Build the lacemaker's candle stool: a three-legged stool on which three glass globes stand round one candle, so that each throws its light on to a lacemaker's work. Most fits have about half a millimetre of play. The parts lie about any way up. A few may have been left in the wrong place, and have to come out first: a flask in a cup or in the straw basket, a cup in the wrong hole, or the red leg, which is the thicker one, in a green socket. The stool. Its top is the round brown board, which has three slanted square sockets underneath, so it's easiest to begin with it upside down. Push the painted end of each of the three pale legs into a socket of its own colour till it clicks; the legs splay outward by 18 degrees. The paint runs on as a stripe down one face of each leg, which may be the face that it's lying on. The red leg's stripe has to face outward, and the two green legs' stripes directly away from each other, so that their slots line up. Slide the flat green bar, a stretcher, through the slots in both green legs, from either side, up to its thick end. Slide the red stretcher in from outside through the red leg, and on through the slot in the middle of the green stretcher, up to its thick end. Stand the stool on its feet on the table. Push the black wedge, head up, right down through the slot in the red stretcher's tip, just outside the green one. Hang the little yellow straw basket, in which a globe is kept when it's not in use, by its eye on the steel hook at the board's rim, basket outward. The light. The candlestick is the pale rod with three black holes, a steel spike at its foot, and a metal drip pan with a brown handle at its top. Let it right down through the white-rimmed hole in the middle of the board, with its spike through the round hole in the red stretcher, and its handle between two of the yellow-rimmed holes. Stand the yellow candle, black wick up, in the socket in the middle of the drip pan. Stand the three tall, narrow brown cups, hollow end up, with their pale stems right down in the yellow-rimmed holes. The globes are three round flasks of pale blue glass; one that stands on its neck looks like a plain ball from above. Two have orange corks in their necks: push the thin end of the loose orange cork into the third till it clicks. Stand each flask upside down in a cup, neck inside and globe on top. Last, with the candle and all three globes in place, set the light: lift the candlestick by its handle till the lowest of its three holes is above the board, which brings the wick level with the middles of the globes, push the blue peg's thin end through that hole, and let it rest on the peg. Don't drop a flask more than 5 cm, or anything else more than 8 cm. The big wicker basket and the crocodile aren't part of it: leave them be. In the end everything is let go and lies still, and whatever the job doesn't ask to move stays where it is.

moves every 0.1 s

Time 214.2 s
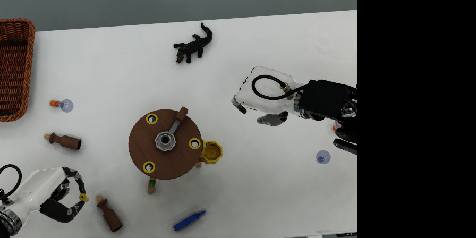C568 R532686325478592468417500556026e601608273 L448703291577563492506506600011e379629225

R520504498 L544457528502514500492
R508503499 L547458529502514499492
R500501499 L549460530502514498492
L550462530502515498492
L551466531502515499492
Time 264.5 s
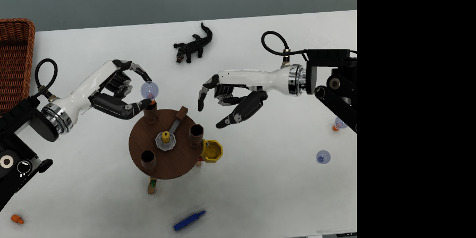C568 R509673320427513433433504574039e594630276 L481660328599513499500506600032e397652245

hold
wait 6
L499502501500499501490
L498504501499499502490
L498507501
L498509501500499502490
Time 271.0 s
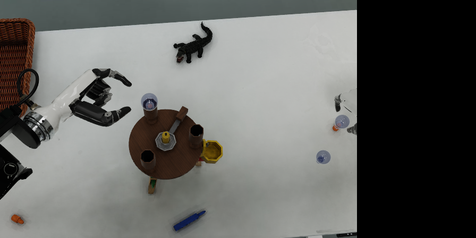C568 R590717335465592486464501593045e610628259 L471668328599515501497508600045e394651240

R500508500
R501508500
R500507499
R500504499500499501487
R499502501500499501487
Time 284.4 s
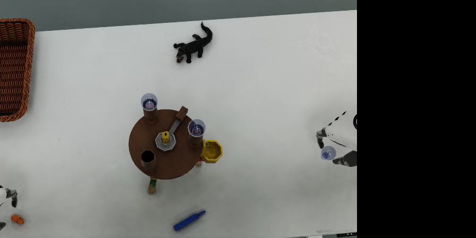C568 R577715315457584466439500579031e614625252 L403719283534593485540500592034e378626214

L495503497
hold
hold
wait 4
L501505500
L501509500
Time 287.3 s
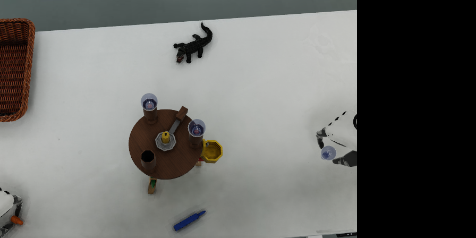C568 R577715315457584466439500579031e614625252 L403731283533593485541500591014e381636216

L502501502500500500495
L501500501500500500490
L500500500500500500492
L500500500500500500492
L500500500500500500492
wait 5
R499496498499503505490 L500492501
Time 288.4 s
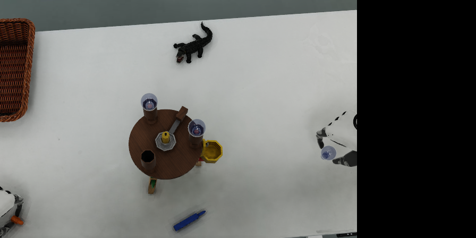C568 R577715315455583466439499580031e614625252 L403730283534593485541500591011e381636216

R497493496498507510490 L500484501
R497490492496513517490 L507472505502502500492
R494487488495517524490 L514465509503504499492
R493487487493519525490 L526460517505506498492
R491487487490519526490 L534459523507508498492
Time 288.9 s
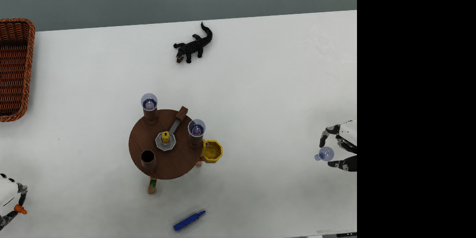C568 R573707312419555479467488594031e616626246 L412715288535593488547494588011e378628216

R487485488489517527490 L541458527509510497492
R487486489488517526490 L542459528509511497492
R485486490487516526490 L543458529509511497492
R483486490486515526490 L544457530510511497492
R481485491484514526490 L545456529510511497492
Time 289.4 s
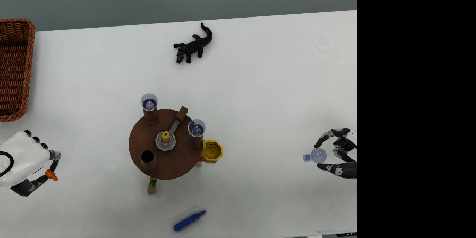C568 R565698309400505501502504600031e617627241 L433694302538592495562479576011e378627222

R480485492483513526490e501507485 L546456529510511496492
R480485493482513526490e501507485 L547456530510511496492
R479487491480513526490 L547456530510511496492
R477486493480511526490 L547455529510511496492
R476483495480509526490 L546456530510511496492
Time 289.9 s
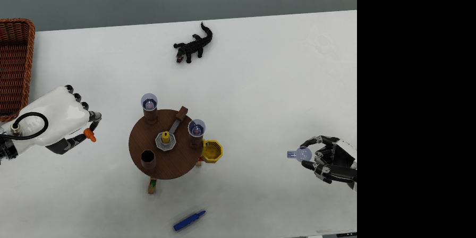C568 R555689307412463531514542590031e617630236 L455674316543590502573464559011e382633236

R474484496479508525490 L546455530510511496493
R474483497479508525490 L547455529510511496493
R472483498478507525490 L546456528510511496493
R472483498478506525490 L545457527509510497493
R470481499478505525490 L536466521507508497493
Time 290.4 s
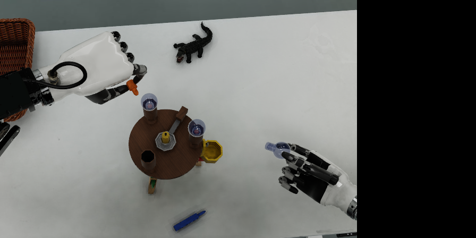C568 R542681307441448562497578562031e617632236 L476654330549587507579453539011e392634255

R469481500477504525490 L527473515506506498493
R469481501477503524490e495513500 L514487507503503499493e506489513
R468481502477502524490e494516501 L506494502e500490505
R467482501477502525490 L499495503
R466481502477501524490 L499497501
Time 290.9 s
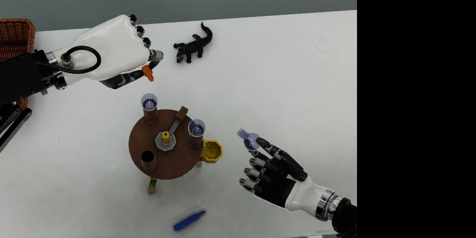C568 R526672308468462587461589525031e614639237 L482649332550586508580450534011e395631261

R465480504476500524490
R464479505476500524490
R463479505476499523490
R462479505476498523490
R461478506476498523490 Le498493501
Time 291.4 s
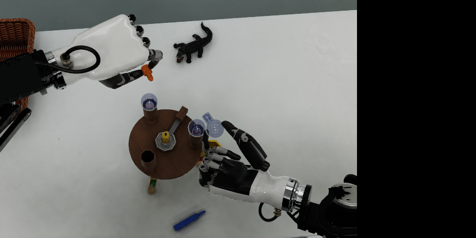C568 R508663311478496598427566486031e606650244 L482649332550586508580450534011e395631261

R460479507476498523490 Le498492501
R459479509476498522490 L499497502
R459480509476498521490
R467483507482497516490
R475488505487497512490
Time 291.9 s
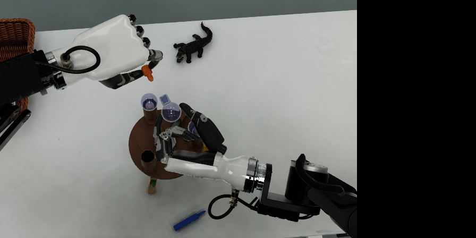C568 R490655315471528592411526463031e592660253 L482649332550586508580450534011e395629261

R487494503494499506490
R495497500
hold
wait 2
L500501496
L501502493
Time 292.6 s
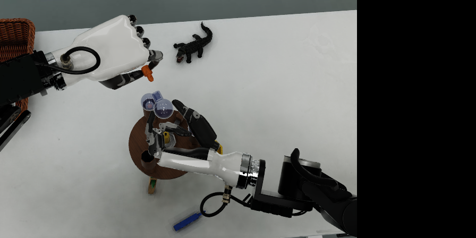C568 R488654316469530590410522462031e589661254 L482649332551586508580450534011e394629261

L500502495
L500502495
L501502494499499500493
L502503493
L501502495
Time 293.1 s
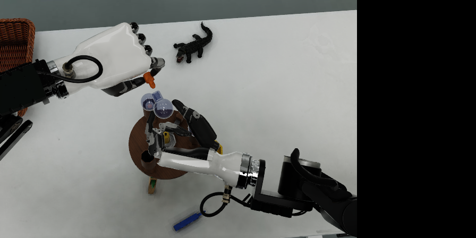C568 R488654316469530590410522462031e589661254 L482650329551586508579450534011e393630259

L501502496
L501502496
L502502495
L501502496
L501502496
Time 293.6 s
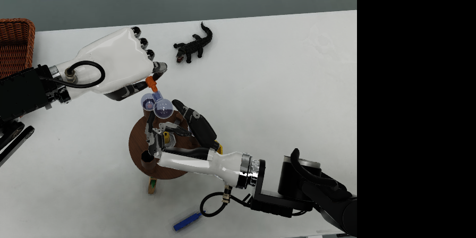C568 R488654316469529590410522462031e589661254 L483650327551586508579450535011e393630258

L501503496
L501503495
L501502496e498496499
L502502496e498496499
L502500496
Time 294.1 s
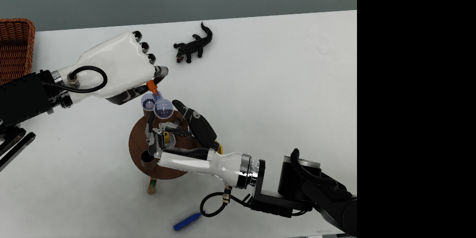C568 R488654316470530591410523462031e589661254 L484651326550586508579450535011e392629258

L502501495
L503502494
L503502494
L502501496
L501501497
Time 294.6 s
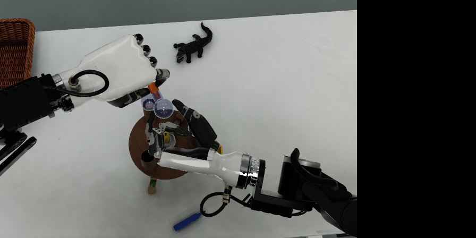C568 R488654316469530591410522462031e589661254 L484651325551586509579450535011e392629258

L501502497
L502502497
L502501497
L501501497
L501502497
L502502497
L502501497
L502501497
L502502497
L502502497
L502501497
L501501497
L501501498500501500514
L500501498500501500513
L499500499499501500519
L498499500500500500516
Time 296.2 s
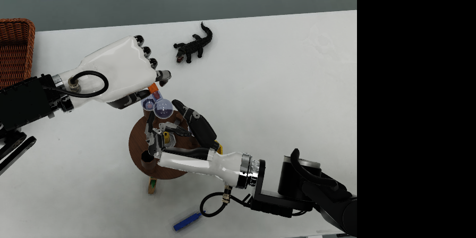C568 R488654316469529590410522462031e589661254 L484651324551586508579450535024e392629257

L497498500500500500509
L497497498
L494489494
L492481490
L491481491
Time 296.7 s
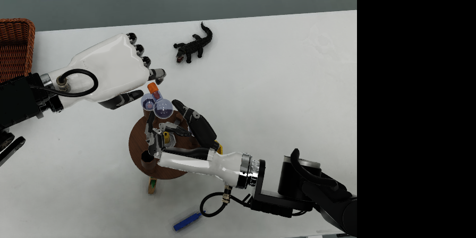C568 R488654316469529590410522462031e589661254 L482646322551586507579450535028e390627255

L491483492
L495491495
L498497498
hold
hold
L492509498496495497500
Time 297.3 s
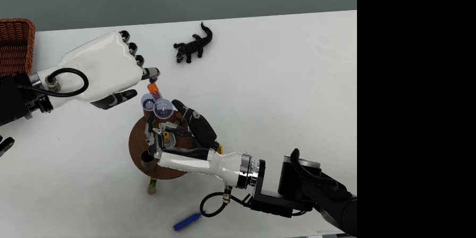C568 R488654316469529590410522462031e589661254 L480643320552585508578449536028e387625252

L484517497492491493500
L470532497487486489500
L461542496482481485500
R500497499507500498490 L455551494479478484500
R499493498513500496490 L454552493479478483500
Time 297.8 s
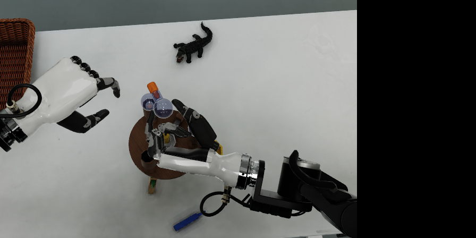C568 R488653316470524592411527464031e589661254 L464659319571571505549447569028e382631238

R498489497522499494490 L453552493479478483500
R498486496529499492490 L453553494478477483500
R498489496531498492490 L455551494479478484500
R498489495533497492490 L457549494480479484500
R499492496533497493490 L467538495485484488500
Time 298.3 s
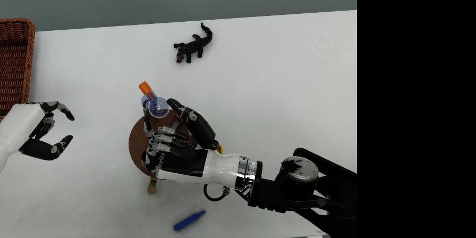C568 R486646313467474591417554485031e591658257 L441682317586549514503469595028e381636225

R498493497533496494490 L477528495489489492500
R498495498533495493490 L489513498495494495500
R498495497533494493490 L497505498
R499496498533493494490
R499496498533493494490
